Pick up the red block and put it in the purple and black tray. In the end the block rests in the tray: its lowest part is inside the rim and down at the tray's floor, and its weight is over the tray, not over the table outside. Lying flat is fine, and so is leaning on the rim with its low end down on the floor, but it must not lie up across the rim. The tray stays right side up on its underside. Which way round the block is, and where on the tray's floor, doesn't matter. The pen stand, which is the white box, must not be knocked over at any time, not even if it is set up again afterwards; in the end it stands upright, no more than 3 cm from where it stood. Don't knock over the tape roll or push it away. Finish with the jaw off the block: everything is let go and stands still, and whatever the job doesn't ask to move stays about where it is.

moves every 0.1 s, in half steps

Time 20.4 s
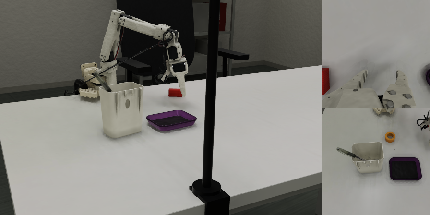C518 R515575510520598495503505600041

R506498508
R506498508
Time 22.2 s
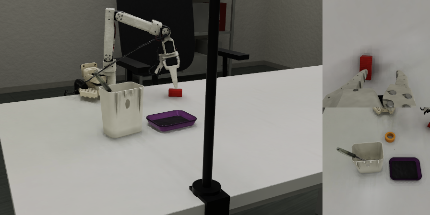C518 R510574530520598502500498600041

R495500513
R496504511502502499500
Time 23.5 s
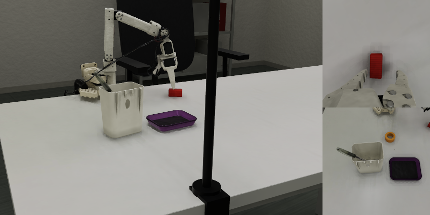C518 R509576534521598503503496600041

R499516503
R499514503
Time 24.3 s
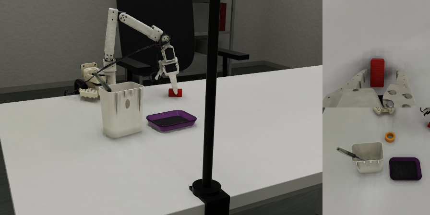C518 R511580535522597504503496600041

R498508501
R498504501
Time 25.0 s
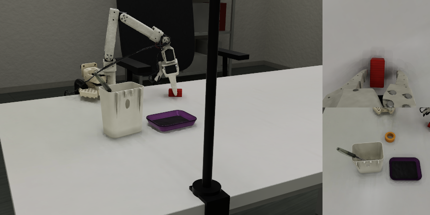C518 R511581535521598504503496600041

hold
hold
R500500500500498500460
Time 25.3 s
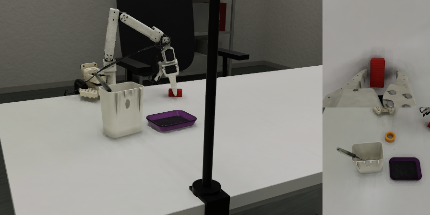C518 R511581535521598504503496600035

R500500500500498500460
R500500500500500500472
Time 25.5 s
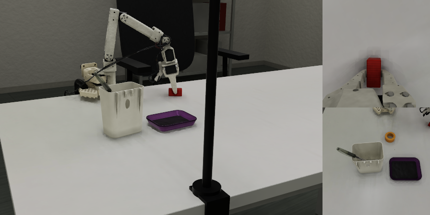C518 R511581535521598504502496600019

R499500498500500500482
R500500500500500500482
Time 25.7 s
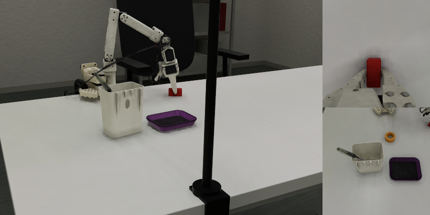C518 R511581535521598504502496600019

R500500500500500500482
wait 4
R498482492500504500490
R499466485500506500490
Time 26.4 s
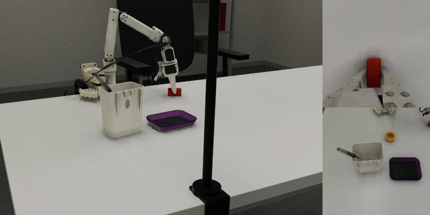C518 R509580535519598503503496600019

R499454458500520500490
R500446433500534496490
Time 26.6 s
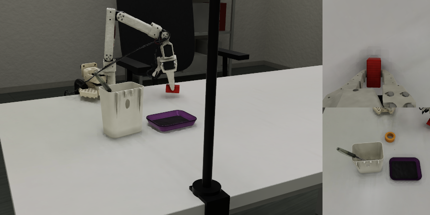C518 R508576530517598502510497599019

R501454421501540493490
R500468424500540496490
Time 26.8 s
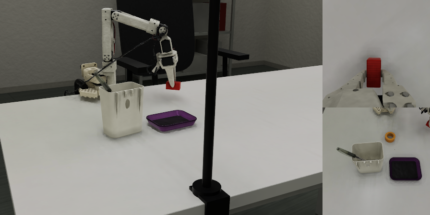C518 R508573523519598499523496597019

R499480449500526496490
R499484449500526496490
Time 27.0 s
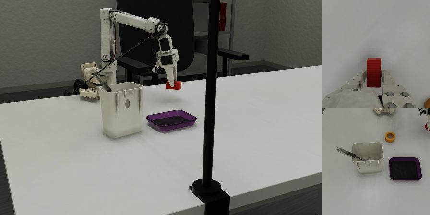C518 R508571518520598498531496595019

R496486433499534498490
R497488448499526498490
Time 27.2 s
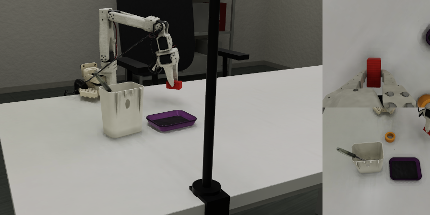C518 R508569513522598495541496591019

R497492448499524498490
R495494431499532498490
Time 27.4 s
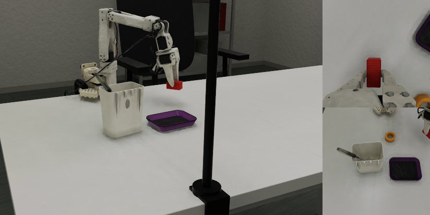C518 R508569508522597493548495588019

R494496443500528500490
R493500445500524500490
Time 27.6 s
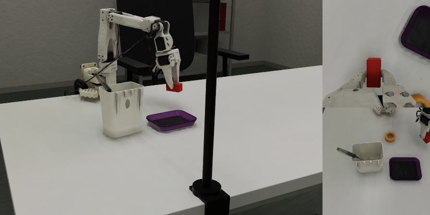C518 R508569502522597491555495583019

R493502432500528500490
R492502439500528500490
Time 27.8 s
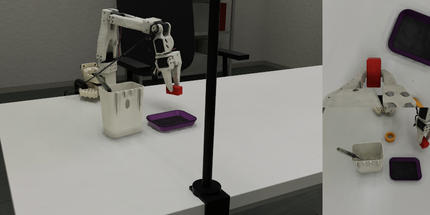C518 R508569496521597489563495577019

R493506441499526498490
R490508431499526498490
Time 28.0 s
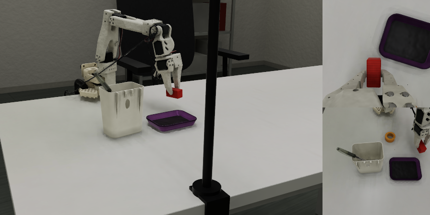C518 R507570491520597487569495572019

R489508434500526500490
R491512442500522500490
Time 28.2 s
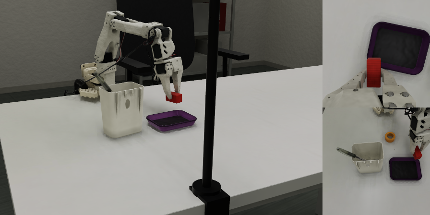C518 R507571485520597485574495567019

R492516448500518500490
R490516453500516500490
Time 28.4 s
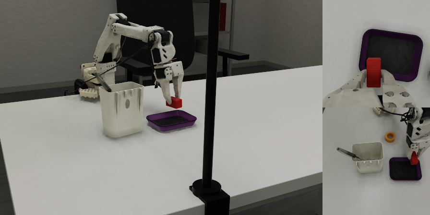C518 R507573480519597484578495563019

R493514463499512498490
R492514470500510500490
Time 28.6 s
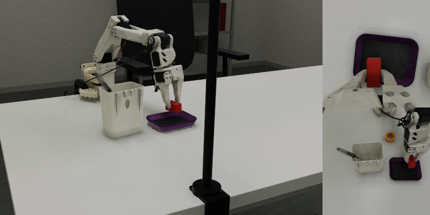C518 R506575477518597484580495560019

R493512477500508500490
R494508479499508498490
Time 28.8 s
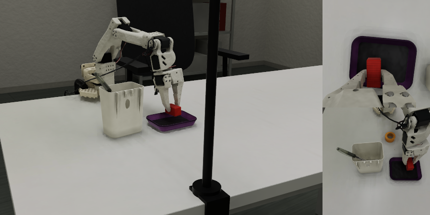C518 R506576476517597484581495559019

R494504483499506498490
R495504485
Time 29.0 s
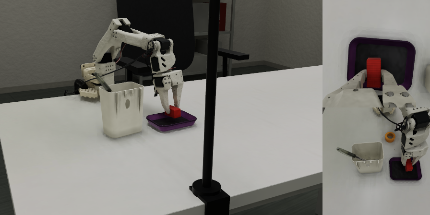C518 R506577475517597484581495558019

R496508487
R496510487499506498490
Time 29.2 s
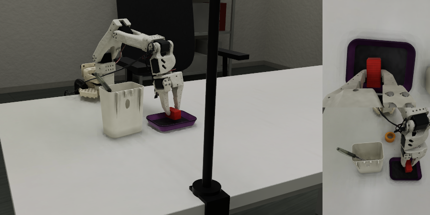C518 R506578475517597483582495558019

R495510485499506498490
R496506487
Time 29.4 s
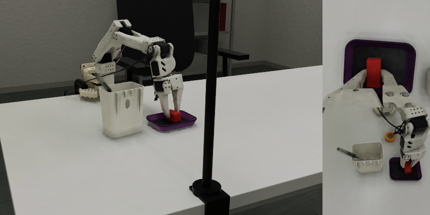C518 R506579474517597483582495557019

R495498489
R496496491
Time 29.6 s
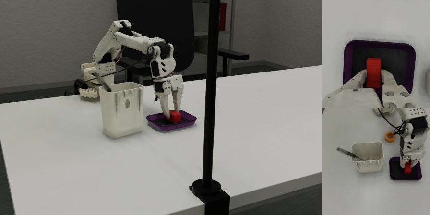C518 R506579474517597483582495557019

R496498491
R496498491
R496496491
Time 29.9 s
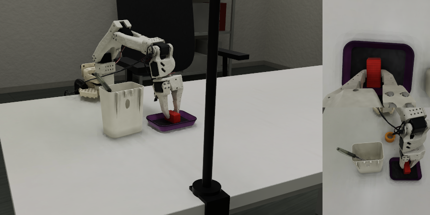C518 R506579473517597483582495556019

R497498495
hold
